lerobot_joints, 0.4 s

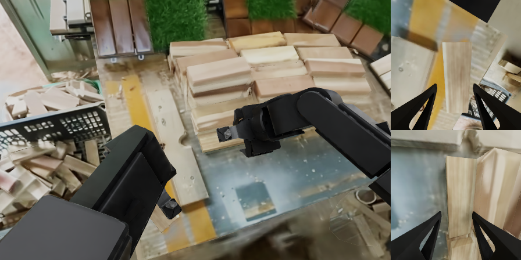R joints -61 1 53 -26 10 58 24, 612 -58 33, 25 17 -95, 97 4 26, 61. L joints 70 -16 -102 47 -54 -52 56, 528 176 24, -17 -9 -98, -47 88 0, 70. Camera 392 173 583, 41 -21 -89, -23 -97 12
{"right_j1.pos": -61.5, "right_j2.pos": 1.4, "right_j3.pos": 53.4, "right_j4.pos": -25.9, "right_j5.pos": 10.1, "right_j6.pos": 58.4, "right_j7.pos": 24.5, "right_grip.pos": 61, "left_j1.pos": 69.7, "left_j2.pos": -16.0, "left_j3.pos": -101.9, "left_j4.pos": 46.7, "left_j5.pos": -54.3, "left_j6.pos": -52.1, "left_j7.pos": 56.0, "left_grip.pos": 70}

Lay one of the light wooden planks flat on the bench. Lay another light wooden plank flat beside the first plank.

{"right_j1.pos": -62.6, "right_j2.pos": -0.2, "right_j3.pos": 55.4, "right_j4.pos": -21.0, "right_j5.pos": 12.1, "right_j6.pos": 56.7, "right_j7.pos": 20.2, "right_grip.pos": 63, "left_j1.pos": 68.9, "left_j2.pos": -15.5, "left_j3.pos": -102.2, "left_j4.pos": 45.1, "left_j5.pos": -54.4, "left_j6.pos": -51.2, "left_j7.pos": 56.6, "left_grip.pos": 71}
